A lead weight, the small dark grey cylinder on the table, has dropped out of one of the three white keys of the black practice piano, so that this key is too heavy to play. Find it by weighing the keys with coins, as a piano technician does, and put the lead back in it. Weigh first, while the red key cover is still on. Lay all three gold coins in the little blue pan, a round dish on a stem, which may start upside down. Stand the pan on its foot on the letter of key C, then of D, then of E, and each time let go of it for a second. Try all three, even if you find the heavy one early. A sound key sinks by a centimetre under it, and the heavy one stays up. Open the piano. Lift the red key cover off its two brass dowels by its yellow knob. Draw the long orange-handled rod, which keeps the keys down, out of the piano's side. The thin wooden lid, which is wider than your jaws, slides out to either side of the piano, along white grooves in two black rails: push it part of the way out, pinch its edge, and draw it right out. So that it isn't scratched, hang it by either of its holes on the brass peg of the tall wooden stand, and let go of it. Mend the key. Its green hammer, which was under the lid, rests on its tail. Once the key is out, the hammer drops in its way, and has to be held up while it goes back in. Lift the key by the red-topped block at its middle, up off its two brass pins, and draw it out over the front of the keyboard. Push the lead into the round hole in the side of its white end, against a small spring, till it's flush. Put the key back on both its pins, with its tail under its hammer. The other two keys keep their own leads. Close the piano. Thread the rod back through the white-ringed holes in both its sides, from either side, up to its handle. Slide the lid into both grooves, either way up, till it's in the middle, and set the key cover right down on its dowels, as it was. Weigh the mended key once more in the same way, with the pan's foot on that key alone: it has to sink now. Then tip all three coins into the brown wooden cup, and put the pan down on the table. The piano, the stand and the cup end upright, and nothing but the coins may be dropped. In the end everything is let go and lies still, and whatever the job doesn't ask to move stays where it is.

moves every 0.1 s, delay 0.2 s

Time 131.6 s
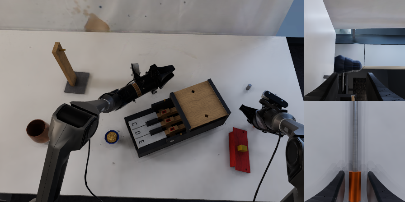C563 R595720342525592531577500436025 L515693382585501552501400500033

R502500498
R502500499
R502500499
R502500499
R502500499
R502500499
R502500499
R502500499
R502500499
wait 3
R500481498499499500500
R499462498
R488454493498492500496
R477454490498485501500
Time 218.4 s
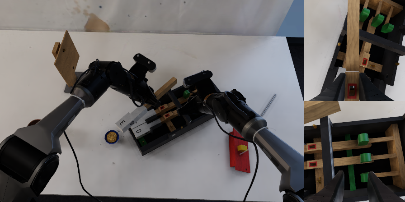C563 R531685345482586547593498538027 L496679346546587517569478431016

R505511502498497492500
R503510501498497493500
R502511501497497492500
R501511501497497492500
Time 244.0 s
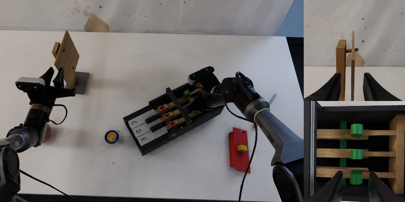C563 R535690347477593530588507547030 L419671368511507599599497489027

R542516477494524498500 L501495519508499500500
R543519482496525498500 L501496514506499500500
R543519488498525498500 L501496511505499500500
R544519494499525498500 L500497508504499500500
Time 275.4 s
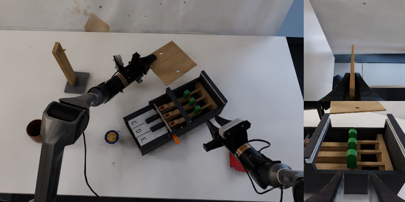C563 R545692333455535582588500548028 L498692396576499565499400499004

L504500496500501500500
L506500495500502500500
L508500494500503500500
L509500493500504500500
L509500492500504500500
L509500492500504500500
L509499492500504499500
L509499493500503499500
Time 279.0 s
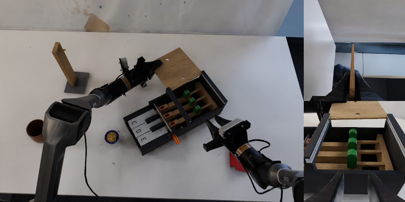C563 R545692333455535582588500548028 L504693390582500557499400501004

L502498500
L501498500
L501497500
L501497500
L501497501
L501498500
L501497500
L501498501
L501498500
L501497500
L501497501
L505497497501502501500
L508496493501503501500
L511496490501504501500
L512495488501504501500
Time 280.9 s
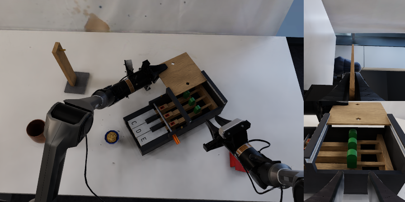C563 R545692333455535582588500548028 L509693385585501552500400501004

L507497489
L505497491
L504498493
L503498494
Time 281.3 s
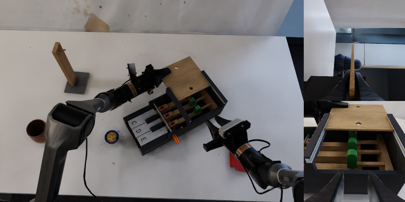C563 R545692333455535582588500548028 L512692381586501551500400501004

L503498494
L503498496
L503498496
L503499496
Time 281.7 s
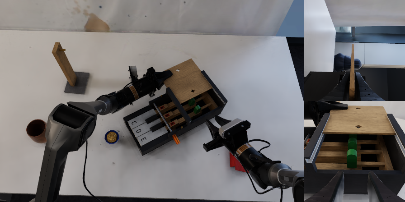C563 R545692333455535582588500548028 L513692378586500551500400501004

L501499498
hold
hold
hold
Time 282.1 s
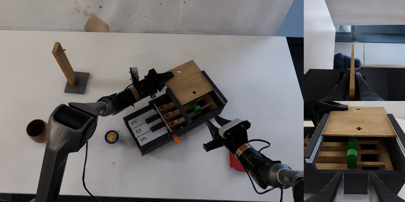C563 R545692333455535582588500548028 L514692377586500551500400500004

R502501501499501500500 L500499500500499500540
R504503502498503499500 L500499500500499500540
R511508503493508496500 L496499507500497500530
R518513505490513493500 L492498514500496500510
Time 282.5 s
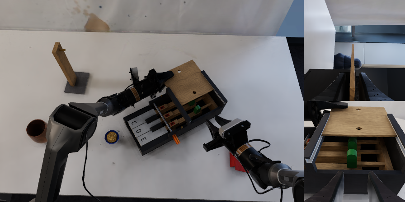C563 R545692333455535582588500548028 L514692377586500551500400500026

R523513505488516492505 L484498526501492501500
R525511506488517492505 L479498537501488502500
R517505505492512495500 L480502533500489502500
R517504503491511496500 L483508530502489508500
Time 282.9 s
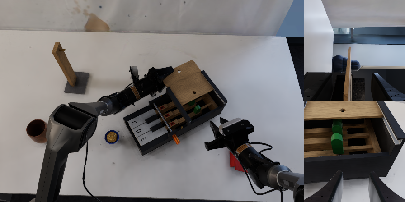C563 R551698333469548582593499536031 L513691379584499554499400499046

R518503502490512496500 L487512526505489515500
R520503500488513495500 L488513527508487520494
R521504497486514496500 L488512527509487522494
R521503495485513498506 L489508526509488522491
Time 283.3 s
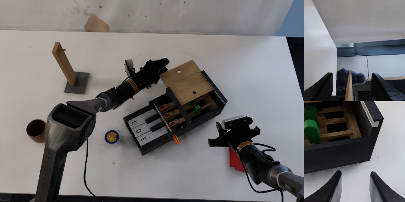C563 R557701333483559579597497523032 L508691388578503563509401494045

R519503493484511499506 L491505525508488523494
R517502490484510502505 L492502523508489523493
R518501489483509504500 L492500522508489523495
R517500487483508507500 L494496521507491523493
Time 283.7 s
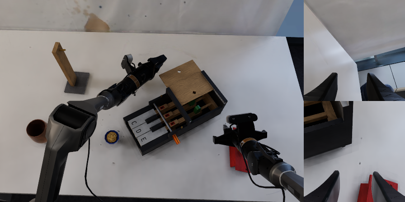C563 R564704330496573568599497510038 L506694395568513572533407485034

R516500486483507509500 L495493520507492524495
R513500485484505513500 L498492518506493525494
R510500485485504515500 L500491516506494525500
R507502484487501518505 L503492512504497525494
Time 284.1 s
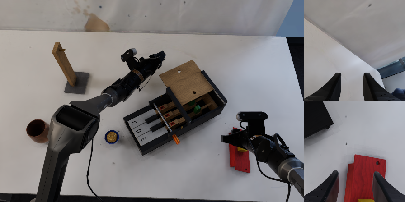C563 R571706325497585553600504499039 L504694401557522579558421480026

R505504483488500521505 L505492509503499525495
R501506484490499522500 L508494506502501525494
R499505486493499522500 L511495503501504525500
R496502492496498517500 L514498499500507524494
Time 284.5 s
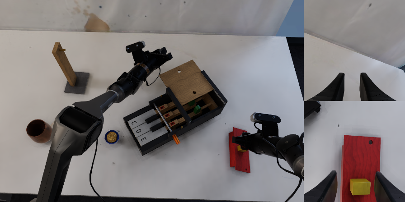C563 R576708319482590540597523492044 L506692405548531582578441477018

R496499497499498511500 L515502497499509524495
R496496501500499506500 L514506495498512523495
R496495502501499504500 L513509493497513522500
R496495503501499503500 L512512491497516521500
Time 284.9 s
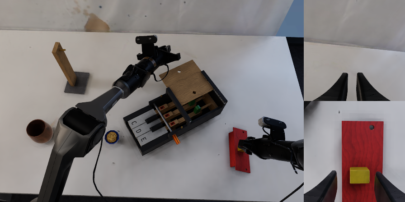C563 R576710316468588535592537490044 L511689405546541579588464468010

R496496503 L512512489496518518500
R496496503 L511511488497520516495
R497496503 L509511488497521515495
R497496503 L507510488498521514500
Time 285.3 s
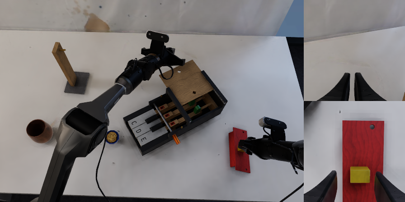C563 R576709315468588535592538491044 L516690401549551570586483452003

R497496503 L503510489498520512500
R496496503 L501509492498515508500
R496496503 L500509492498513506504
R496496503 L500509492498513505500
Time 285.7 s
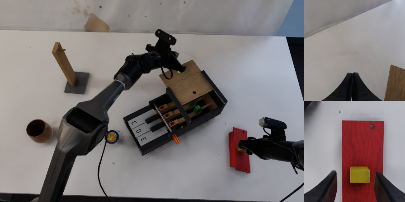C563 R576710315468588535592538490044 L519691397556559558574495433000

R496496503 L500509491498514506500
R496496503 L499508494498510504500
R497496503 L499507495498508503500
R498498502 L499507495498507502500
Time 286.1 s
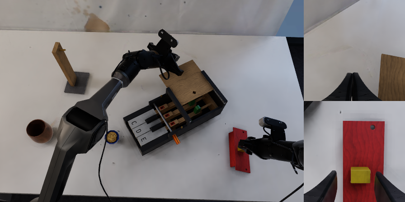C563 R576709316467588535592538491044 L520692395561562550563500423000

L498506497498505501500
L498506498498503500500
L498505499
L497506500
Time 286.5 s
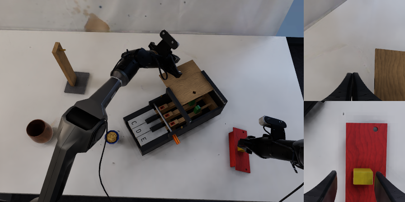C563 R575709316466587536591540491044 L520692393562563546558502419000

L497506500
L497506500497500500500
L497506500497500500500
L497506500497500500500
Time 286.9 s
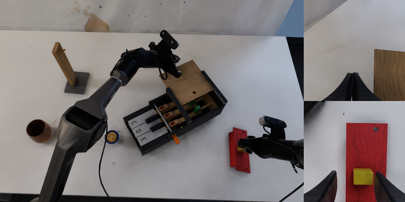C563 R575709316466587536591540491044 L520692393563563546557502418000

L497506500
L497506500
L497506500
L497506500
L497506500
L497505500
L498503500
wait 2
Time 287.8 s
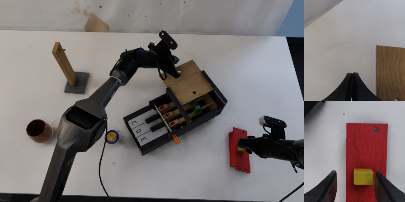C563 R575709316466587536591540491044 L519693393563564545557501418000

hold
R499508500 L505500491499500500490
R499516500 L510501483
R499519499 L512501478
R500520498499501500500 L517496475
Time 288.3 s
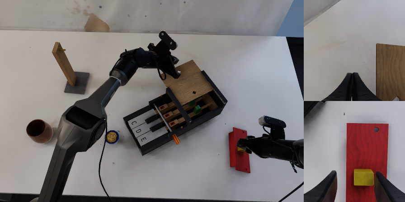C563 R575709317465587536591541492044 L519695392562565544557500418000

R501516497 L520495472
R500514497 L521498470
R500511497 L519499473
R501509497 L516500476
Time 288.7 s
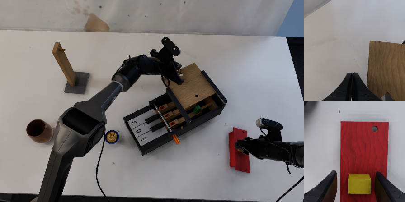C563 R574714317464586536590542492044 L522694386562565545559500419000

R501507497 L513500481
R501505496 L510501483
R500504496 L508501486
R500504495 L507502488
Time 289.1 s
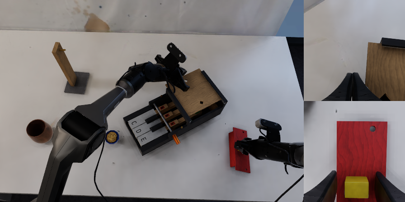C563 R574716317464586536590542491044 L526694380562564545558500419000

R500504495 L506502490
R500504496 L505503492
R501504496499500499460 L504503493
R501504496499500499460 L504503493
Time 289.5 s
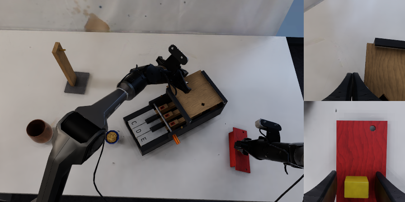C563 R574716317464586536590542491044 L527693378562564545558500419000

R500503496499500499471 L504503493
R500503496499500499475 L504503493
R500503496499500499475 L504503493
R500503496499500499475 L504503493
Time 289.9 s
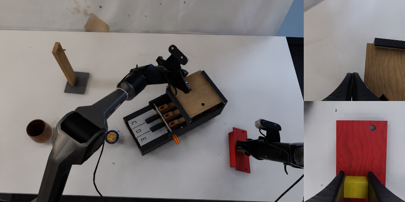C563 R574716317464586536590542492026 L527693378562564545558500419000

R497488496499499498490 L504503494
R495474495 L503503495
R495472496499499498490 L502503496
R484472495500494496490 L501503497
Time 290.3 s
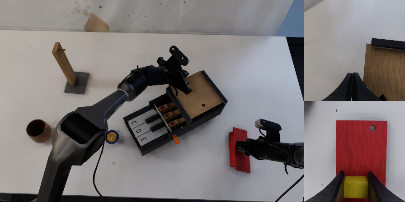C563 R574715317464586536591541491026 L527693377563564545558501419000

R473474494500490494490 L501503497
R469475493500489493490 L501503497
R468475491500489493490 L501503498
R467476490501489492490 L500503498
